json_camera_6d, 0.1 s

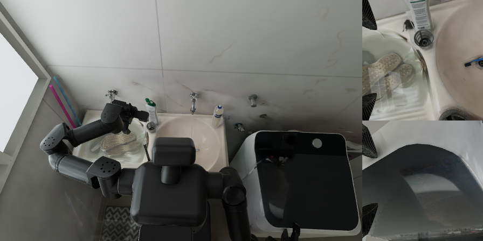R 613 589 1219, 42 -38 82, 33 -78 -53, 72. L -281 25 1279, 3 36 93, -26 90 -34, 95. Camera 1363, 1 -49 -87
{"right": {"position": [0.613, 0.589, 1.219], "rotation": [-0.847, -0.490, 0.206, 0.326, -0.785, -0.527], "gripper": 0.072}, "left": {"position": [-0.281, 0.025, 1.279], "rotation": [0.965, 0.232, -0.120, -0.260, 0.903, -0.343], "gripper": 0.095}}

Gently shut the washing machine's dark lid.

{"right": {"position": [0.609, 0.592, 1.197], "rotation": [-0.847, -0.490, 0.207, 0.328, -0.788, -0.521], "gripper": 0.072}, "left": {"position": [-0.281, 0.025, 1.279], "rotation": [0.965, 0.232, -0.119, -0.259, 0.903, -0.342], "gripper": 0.094}}
